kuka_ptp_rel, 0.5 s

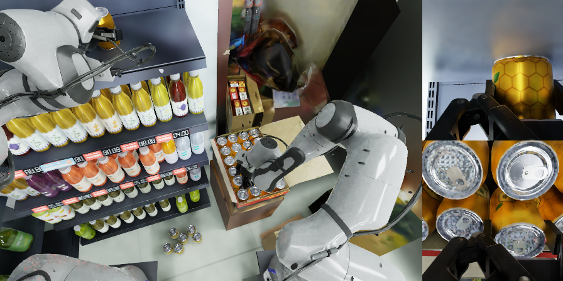R joints -31 63 21 -124 -58 174 -65, 428 -187 -682, -6 26 -96, -98 -22 0, 63. L joints -17 -21 13 -136 -9 175 13, 622 247 32, 86 -12 -50, 14 99 0, 66. Camera -21 -4 410, 55 -5 -84, -8 -100 0

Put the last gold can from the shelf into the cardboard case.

R: PTP_REL {A1 0.16, A2 -0.53, A3 -0.14, A4 -0.38, A5 -0.42, A6 0.13, A7 0.51}
R: GRIP(74.3)
L: PTP_REL {A1 5.72, A2 -11.04, A3 -6.09, A4 -7.45, A5 0.85, A6 -3.83, A7 -2.34}
L: GRIP(25.8)
